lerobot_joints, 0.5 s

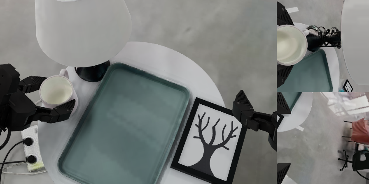R joints 4 -14 -9 -146 -32 82 -11, 479 -239 215, 80 11 -59, 15 -99 2, 108. L joints 0 41 -9 -107 24 39 -23, 500 218 64, 62 -45 -64, -59 -81 0, 83. Camera 155 -9 849, 42 4 -91, 10 -100 0
{"right_j1.pos": 3.6, "right_j2.pos": -14.2, "right_j3.pos": -9.5, "right_j4.pos": -145.9, "right_j5.pos": -32.0, "right_j6.pos": 82.4, "right_j7.pos": -10.6, "right_grip.pos": 100, "left_j1.pos": 0.2, "left_j2.pos": 40.9, "left_j3.pos": -9.3, "left_j4.pos": -106.8, "left_j5.pos": 24.0, "left_j6.pos": 39.1, "left_j7.pos": -23.5, "left_grip.pos": 77}

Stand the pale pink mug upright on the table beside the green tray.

{"right_j1.pos": 3.6, "right_j2.pos": -14.2, "right_j3.pos": -9.5, "right_j4.pos": -145.9, "right_j5.pos": -32.0, "right_j6.pos": 82.4, "right_j7.pos": -10.6, "right_grip.pos": 100, "left_j1.pos": 0.3, "left_j2.pos": 40.9, "left_j3.pos": -9.3, "left_j4.pos": -106.7, "left_j5.pos": 24.1, "left_j6.pos": 38.7, "left_j7.pos": -23.6, "left_grip.pos": 100}
